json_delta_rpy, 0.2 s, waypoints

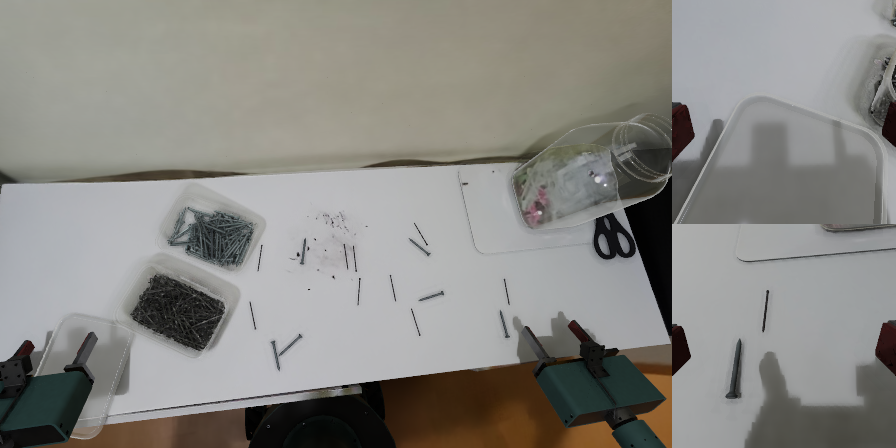R 329 -405 74, 80 4 -60, 0 -100 -6, 86. L 397 408 71, 75 -3 -66, 2 -100 6, 86. Camera 382 38 697, 27 -12 -96, -11 -99 10

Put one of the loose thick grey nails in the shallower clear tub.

{"left": {"position": {"x": 5.5, "y": -29.1, "z": 8.8}, "rotation": {"roll": -6.9, "pitch": 4.1, "yaw": 1.3}}}
